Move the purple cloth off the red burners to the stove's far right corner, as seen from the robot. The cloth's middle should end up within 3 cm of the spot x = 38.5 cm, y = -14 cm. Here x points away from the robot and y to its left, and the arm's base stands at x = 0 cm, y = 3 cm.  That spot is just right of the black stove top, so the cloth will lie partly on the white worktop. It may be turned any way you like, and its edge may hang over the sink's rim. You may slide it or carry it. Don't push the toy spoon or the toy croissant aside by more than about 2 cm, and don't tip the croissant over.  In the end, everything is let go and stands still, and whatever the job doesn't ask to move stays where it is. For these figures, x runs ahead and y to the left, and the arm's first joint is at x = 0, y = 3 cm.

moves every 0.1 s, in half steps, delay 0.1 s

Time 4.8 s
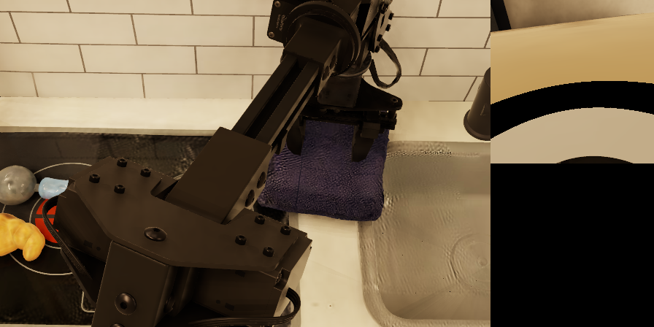C558 R517636339497600494401497512049

R499452506511500496500
R500472509508500497500
R500476509508500497500
R500478509508498497500
R500478509508498497500
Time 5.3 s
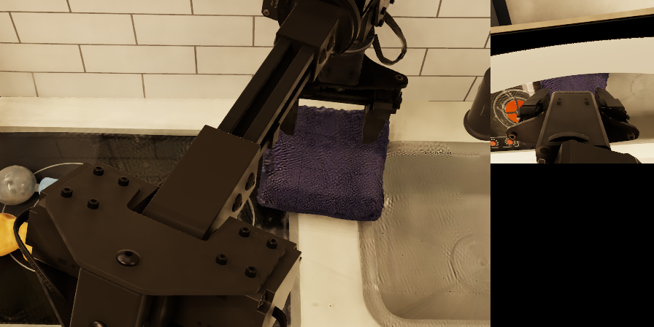C558 R517630338498600496401498512056

R500484509505500498500
R499492506
R499494502
R497496501
hold
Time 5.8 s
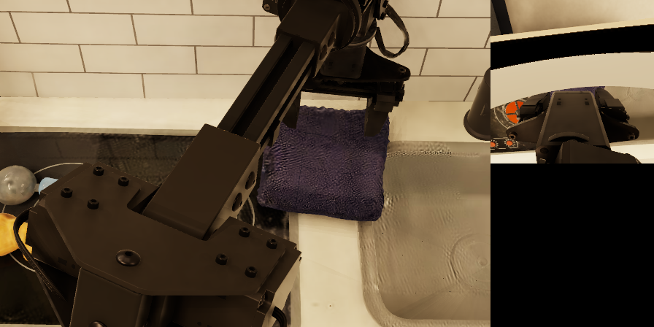C558 R517628339499600498401499512056

hold
hold
hold
hold
hold
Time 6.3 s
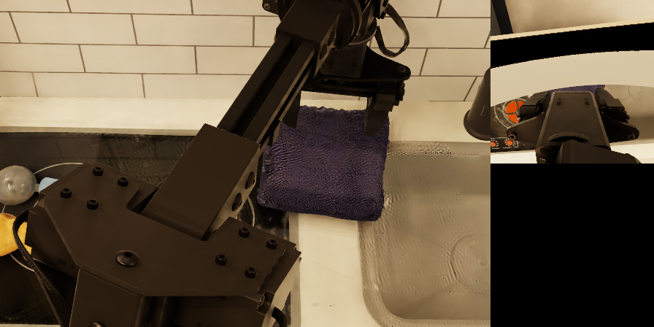C558 R517628339498600498401499512056

hold
hold
hold
hold
hold
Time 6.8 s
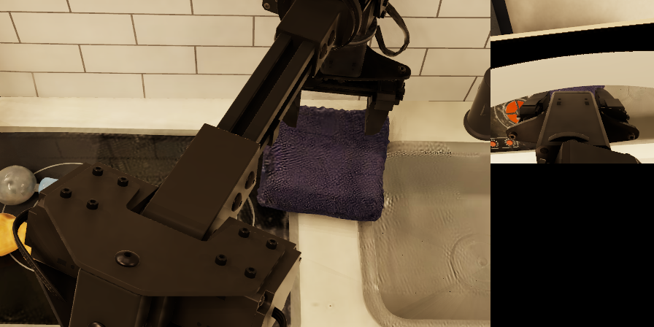C558 R517628339499600498401499512056

done
